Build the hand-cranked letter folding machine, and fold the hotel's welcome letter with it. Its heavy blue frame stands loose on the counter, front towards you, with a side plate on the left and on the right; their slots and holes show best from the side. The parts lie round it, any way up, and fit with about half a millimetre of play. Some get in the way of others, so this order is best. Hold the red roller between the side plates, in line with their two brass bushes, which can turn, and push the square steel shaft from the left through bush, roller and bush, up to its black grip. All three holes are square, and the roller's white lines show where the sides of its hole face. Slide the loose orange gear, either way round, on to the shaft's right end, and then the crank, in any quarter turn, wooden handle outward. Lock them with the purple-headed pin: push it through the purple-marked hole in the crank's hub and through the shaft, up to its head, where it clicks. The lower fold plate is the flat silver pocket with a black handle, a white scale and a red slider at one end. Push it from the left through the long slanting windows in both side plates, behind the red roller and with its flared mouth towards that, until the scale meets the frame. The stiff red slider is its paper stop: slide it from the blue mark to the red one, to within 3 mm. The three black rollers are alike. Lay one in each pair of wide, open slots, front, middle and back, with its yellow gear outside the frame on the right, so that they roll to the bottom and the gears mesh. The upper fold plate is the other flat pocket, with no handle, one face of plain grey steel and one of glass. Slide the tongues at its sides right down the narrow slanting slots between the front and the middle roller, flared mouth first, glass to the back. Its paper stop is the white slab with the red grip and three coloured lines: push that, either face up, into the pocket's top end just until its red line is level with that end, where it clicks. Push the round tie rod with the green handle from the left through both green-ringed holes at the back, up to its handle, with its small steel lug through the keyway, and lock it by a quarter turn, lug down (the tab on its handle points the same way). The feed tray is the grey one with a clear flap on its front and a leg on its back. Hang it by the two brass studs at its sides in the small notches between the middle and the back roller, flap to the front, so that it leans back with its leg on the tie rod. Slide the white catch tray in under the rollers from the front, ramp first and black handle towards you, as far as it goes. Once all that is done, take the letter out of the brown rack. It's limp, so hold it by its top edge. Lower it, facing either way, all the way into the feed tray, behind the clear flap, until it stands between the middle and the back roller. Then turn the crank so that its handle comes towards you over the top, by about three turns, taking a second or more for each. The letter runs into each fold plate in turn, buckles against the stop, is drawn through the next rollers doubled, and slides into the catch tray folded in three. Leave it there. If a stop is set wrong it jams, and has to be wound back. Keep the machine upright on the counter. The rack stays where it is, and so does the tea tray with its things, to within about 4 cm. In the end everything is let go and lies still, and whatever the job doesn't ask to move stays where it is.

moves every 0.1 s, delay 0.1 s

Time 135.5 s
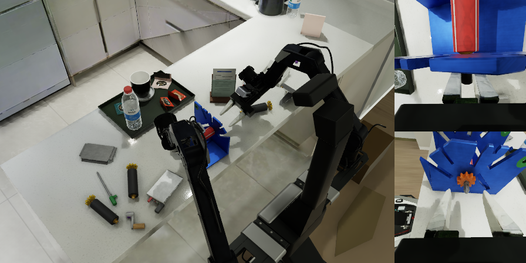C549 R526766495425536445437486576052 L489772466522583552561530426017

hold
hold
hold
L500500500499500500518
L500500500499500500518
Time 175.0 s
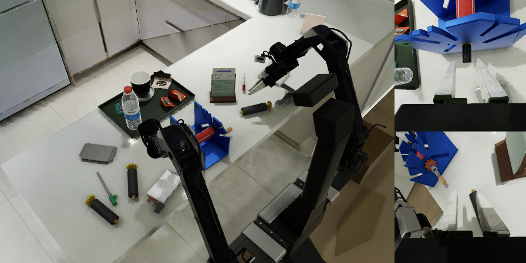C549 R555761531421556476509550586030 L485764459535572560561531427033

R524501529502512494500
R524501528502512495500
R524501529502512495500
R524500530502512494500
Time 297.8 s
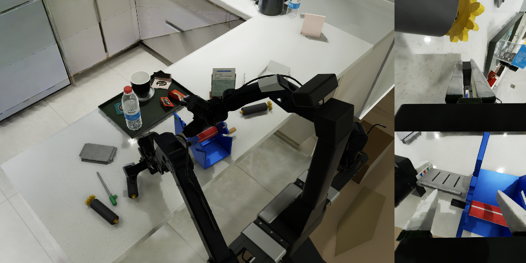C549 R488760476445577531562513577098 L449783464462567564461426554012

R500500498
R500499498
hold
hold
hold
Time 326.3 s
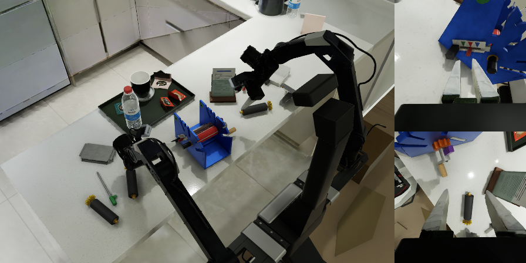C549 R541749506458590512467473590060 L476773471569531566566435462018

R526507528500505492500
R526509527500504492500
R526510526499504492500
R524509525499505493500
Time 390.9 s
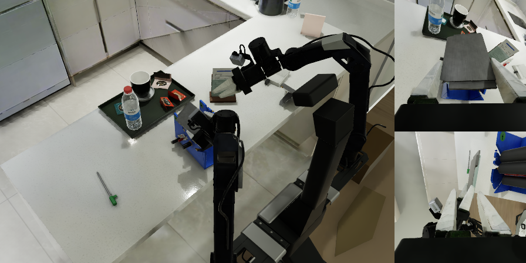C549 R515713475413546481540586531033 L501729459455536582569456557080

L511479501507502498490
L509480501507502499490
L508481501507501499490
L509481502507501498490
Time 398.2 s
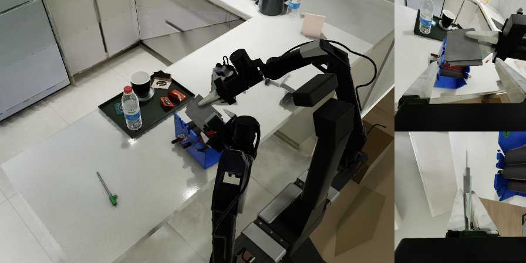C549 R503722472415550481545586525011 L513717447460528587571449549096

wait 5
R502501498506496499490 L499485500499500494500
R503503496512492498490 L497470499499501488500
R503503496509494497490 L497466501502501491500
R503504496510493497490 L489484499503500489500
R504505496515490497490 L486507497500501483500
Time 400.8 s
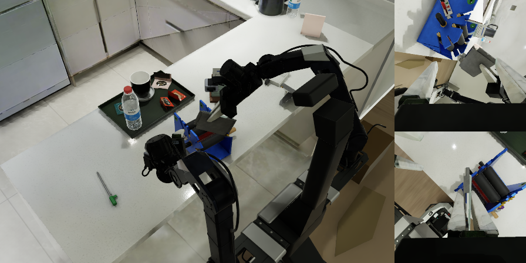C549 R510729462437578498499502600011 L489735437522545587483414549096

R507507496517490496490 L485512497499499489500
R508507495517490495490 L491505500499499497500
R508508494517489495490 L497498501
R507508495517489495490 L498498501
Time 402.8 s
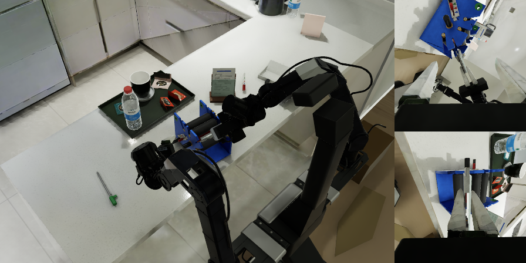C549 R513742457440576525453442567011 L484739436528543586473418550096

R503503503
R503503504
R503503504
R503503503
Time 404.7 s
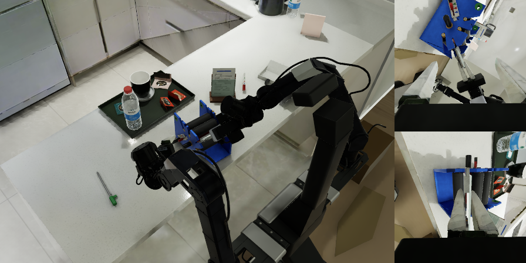C549 R513747460441577525452442566011 L484739436528543586473418550096

R496505503
R496505504
R496507505
R496507504
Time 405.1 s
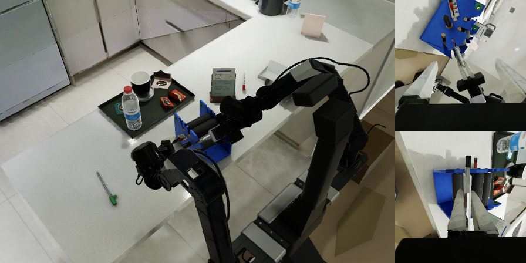C549 R512747460440577524452442565011 L484739436528543586473418550096

R496505504
R496504504
R496504504
R496504504
R496504504
R496504504
R496504504
R496504504
R496504504
R496504504
R496504504
R496504504
R498501502
R500498501
R501495500
R503494498
R503495498
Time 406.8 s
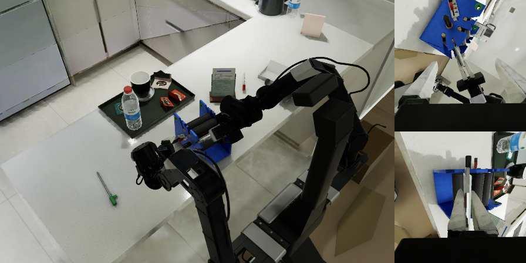C549 R512747460440577524452442566011 L484739436528543586473418550096

R502496499
R502496499
R502496499
R502496500
R502496500
R502496500
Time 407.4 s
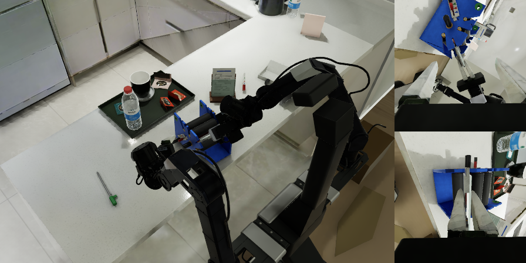C549 R512747460441577524452442566011 L484739436528543586473418550096

R502497500
hold
hold
hold
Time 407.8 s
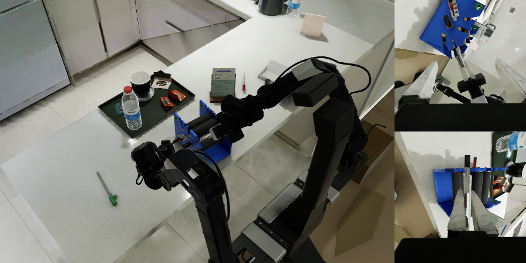C549 R513746460440576525453442566011 L484739436528543586473418550096

hold
R500501501
R501502502500500501490
R500504502
R499505502
R498506503
R497507504
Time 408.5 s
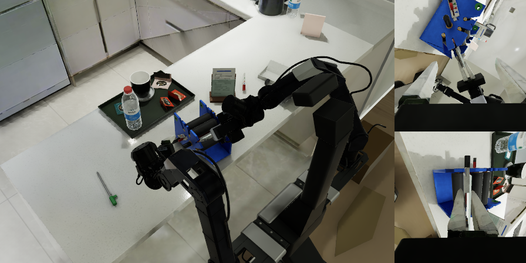C549 R513747460439576524453441566011 L484739436528543586473418550096

R497508505
R497509505
R498506504
R499505502
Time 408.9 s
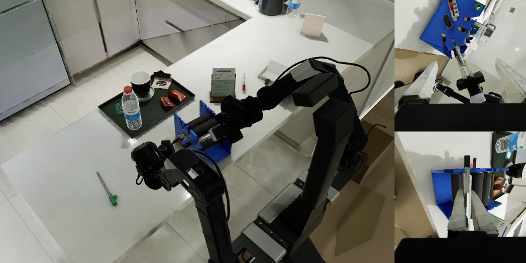C549 R512748461439575524453441566011 L484739436528543586473418550096

R500504501
R499504502
R499504502
R500504501
R500503501
R500502500
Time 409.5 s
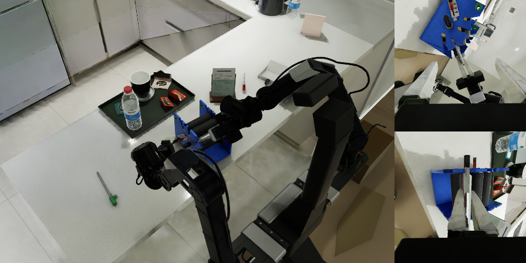C549 R512749461439576524453441566011 L484739436528543586473418550096

R500502500
R501502500
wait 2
R499503502
R498506503
R498507504
R498506504
R497506504
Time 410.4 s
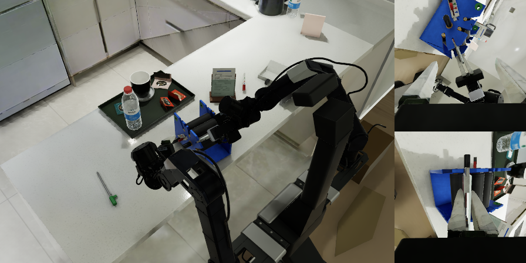C549 R511751463439576524453441566011 L484739436528543586473418550096

R497506504
R498504503
hold
hold
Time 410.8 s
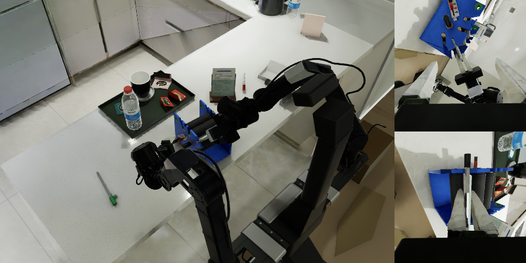C549 R510752464440576524453442566011 L484739436528543586473418550096

hold
R500500500500500500514
R500499500500500500512
R500500500500500500508
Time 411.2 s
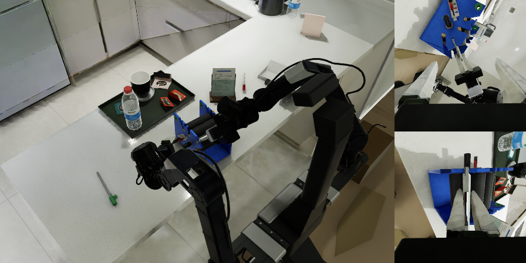C549 R510752464440576525453441566017 L484739436528543586473418550096

hold
R501502499
R501502499
R508492496
R515483493
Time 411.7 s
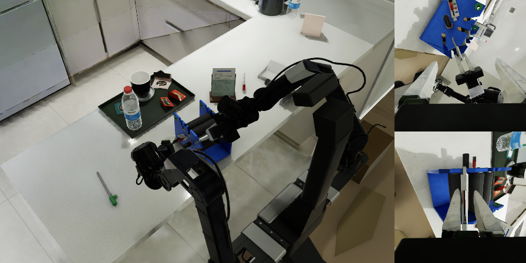C549 R510751464439576525454441566021 L484739436528543586473418550096

R519475492
R520473489
R513485493
R506495496
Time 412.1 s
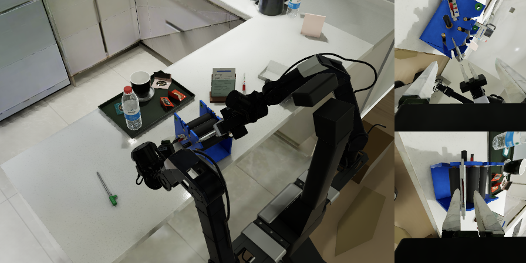C549 R516741461438575525455441566021 L484739436528543586473418550096

R503502499
R502504499
R502503499
R501502499
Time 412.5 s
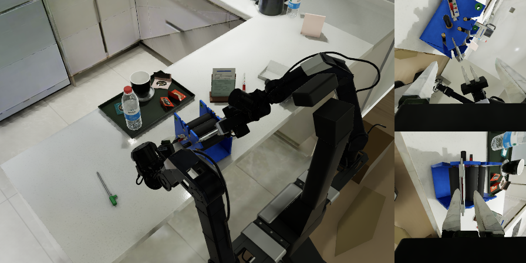C549 R517741461438575525455441567021 L484739436528543586473418550096

R501502499
R501501499
hold
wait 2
R509487500499507504512
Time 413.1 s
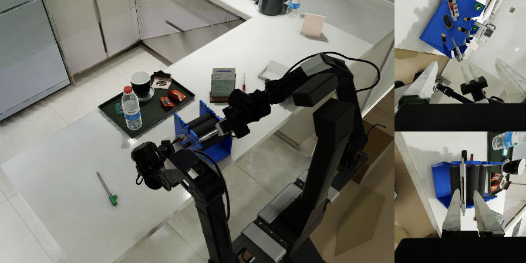C549 R517742461439575525454441566021 L484739436528543586473418550096

R518474500498513508512
R521473505499514511506
R519477512499514512500
R517496523498515511500
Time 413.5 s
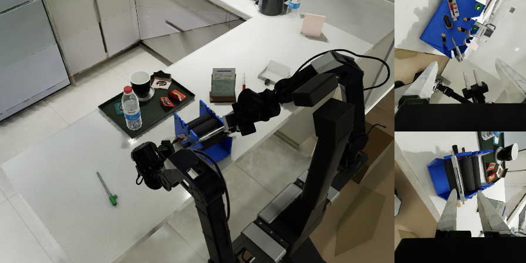C549 R523735463436569535474438574032 L484739436528543586473418550096

R515508530498515510500
R511509523499510505500
R510508524499510506500
R510507529499513510500
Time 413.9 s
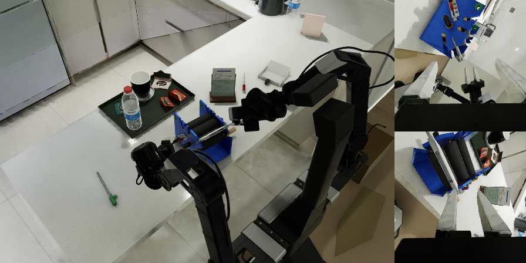C549 R528737472436563544493438578032 L484739436528543586473418550096

R510506524500510506500
R511508524499510506500
R510508529498514510500
R509507524499510506500
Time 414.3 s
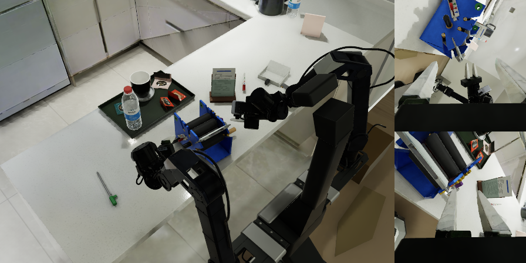C549 R532740483438556555517441579032 L484739436528543586473418550096

R510508524499510506500
R511509530499514509500
R510508523500510506500
R510511523499510505500
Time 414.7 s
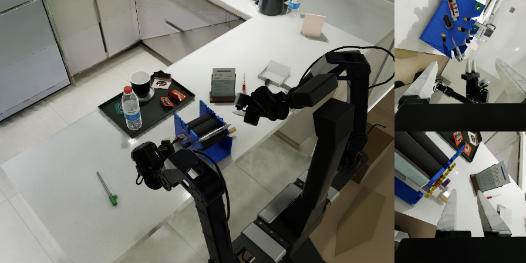C549 R536742491441551562532443576032 L484739436528543586473418550096

R511510529498513509500
R509508524499510506500
R511510524499511505500
R511510529499514509500
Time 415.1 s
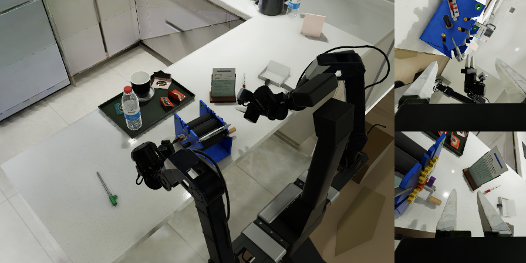C549 R539746500446547570547449572032 L484739436528543586473418550096

R509509523500510506500
R511511523499510505500
R512510529498513509500
R510507524499510506500
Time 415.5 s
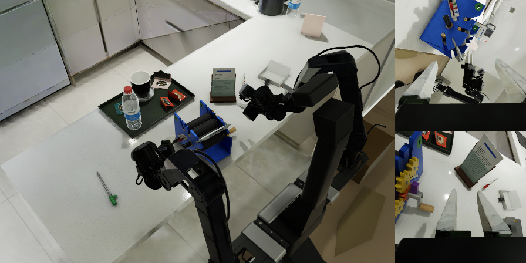C549 R543750510454542578566458562032 L484739436528543586473418550096

R511510524499511505500
R511510529499514509500
R509508523500510506500
R510510523499510505500
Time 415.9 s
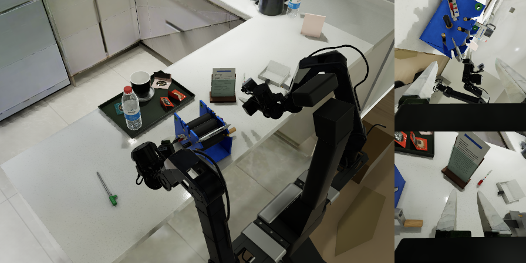C549 R547753519462540583577464553032 L484739436528543586473418550096

R511510529498513508500
R510506524500511506500
R510508525500511506500
R510509528499513510500
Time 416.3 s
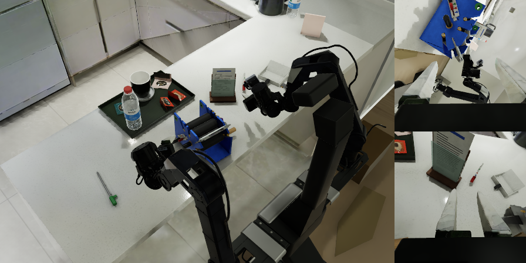C549 R551757528471539588587473541032 L484739436528543586473418550096

R509507524499510506500
R509508524499510505500
R510509529499514509500
R509506524500510506500
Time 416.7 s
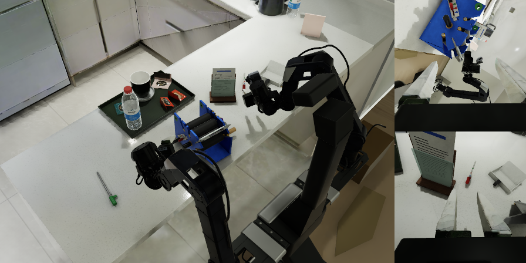C549 R554760536480538591594482528032 L484739436528543586473418550096

R504513520499509505500
R499514518499511507500
R498514516499510506500
R498513513499508504500
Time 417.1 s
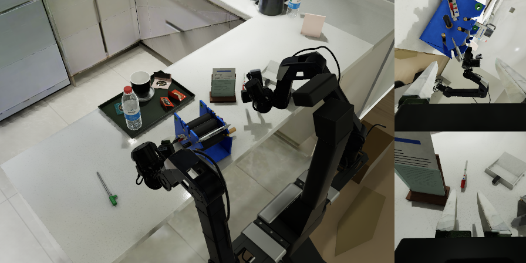C549 R555766544492538592599493512032 L484739436528543586473418550096

R496511510500506504500
R495509508500505503500
R496508506500504502500
R496506506500504502500
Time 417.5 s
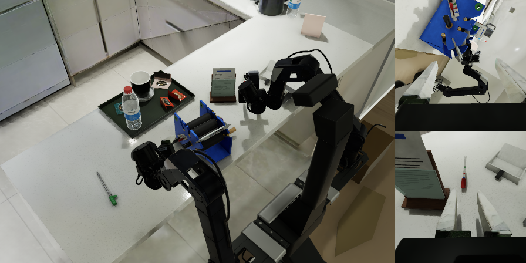C549 R554769547496538592600497506032 L484739436528543586473418550096

R497505505500504502500
R497506505499503502500
R497506505499503502500
R497504504
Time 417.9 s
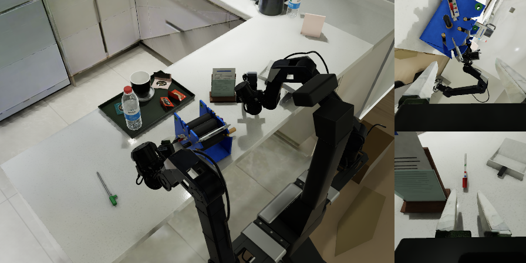C549 R553772548500539592600500500032 L484739436528543586473418550096

R499501503
R500499502
R500499502
R500498502
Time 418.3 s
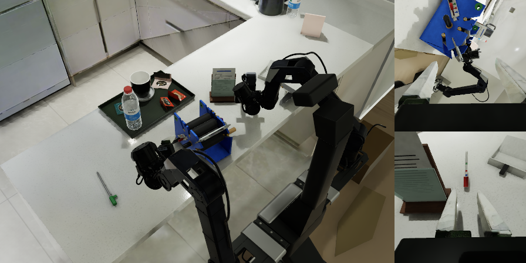C549 R552773548500539592600500500032 L484739436528543586473418550096

R500499502
R501499502
hold
hold
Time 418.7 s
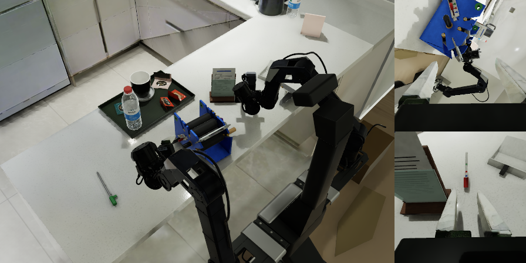C549 R552773549500539592600500500032 L484739436528543586473418550096

hold
hold
R500507511502501501500
R500513520504502501500
R502517522503503500500
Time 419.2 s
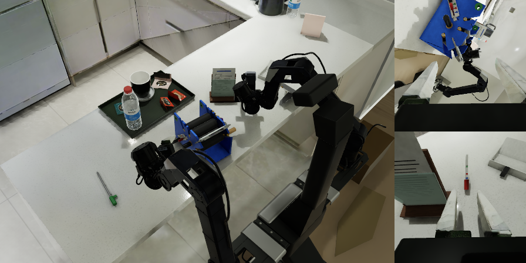C549 R552774553501536593600501498032 L484739436528543586473418550096

R501513512
R499507510
R499505511502500501500
R500504512
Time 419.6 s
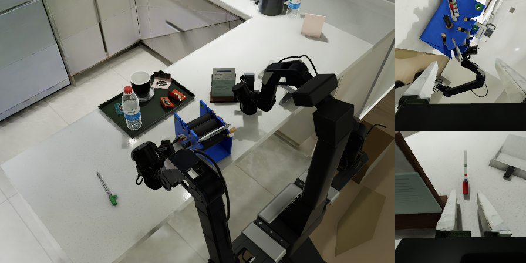C549 R553778557503535594600500497032 L484739436528543586473418550096

R501507509
R500506507
R499503507
R500503508
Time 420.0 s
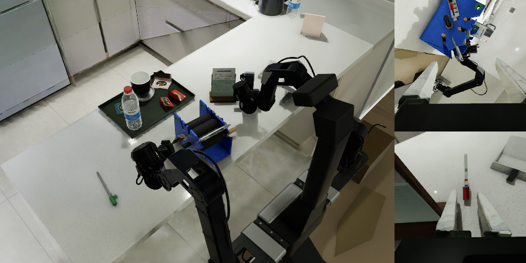C549 R553780560503534594600501496032 L484739436528543586473418550096

R500503508
R500503506
R500502503
hold
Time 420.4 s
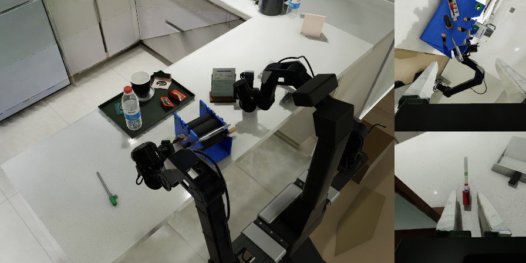C549 R553780563503534594600501496032 L484739436528543586473418550096

hold
hold
R499501500500500500467
R500501500500500500467
R500501500500500499482
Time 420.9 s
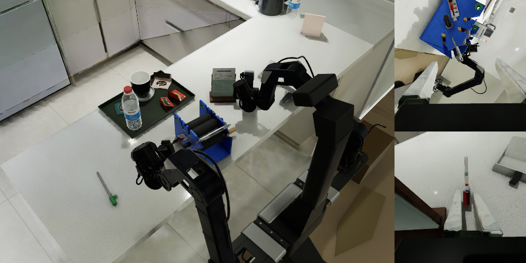C549 R553780563503534594600501496011 L484739436528543586473418550096

R500501500500500499489
R500501500500501500489
R500501499500500500489
hold
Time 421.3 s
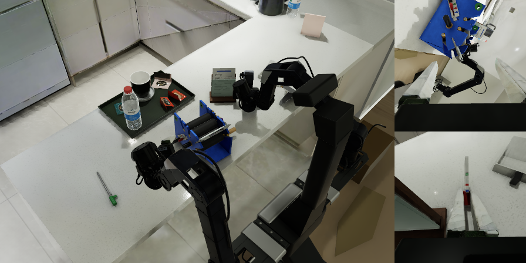C549 R553780563503534594600501496011 L484739436528543586473418550096

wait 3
R501478499
R501455499499501501490
R506442492495502507490
R509438485492502513490
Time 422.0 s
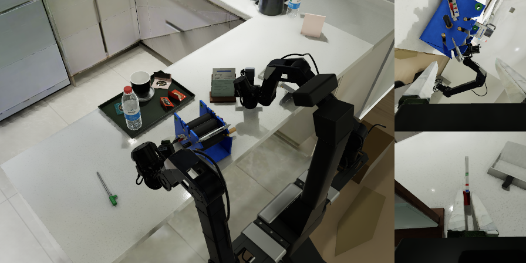C549 R555774562505537593600500495011 L484739436528543586473418550096

R506455475491502512490
R499471468491502510490
R494483467492500507490
R491485468492499507490
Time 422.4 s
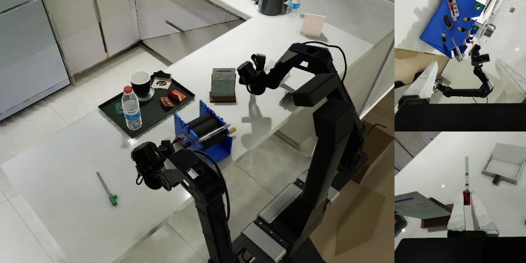C549 R556758551501550587598517489011 L484739436528543586473418550096

R490483467492500509490
R487480466493501509490
R491486479496500505490
R491488478496500506490
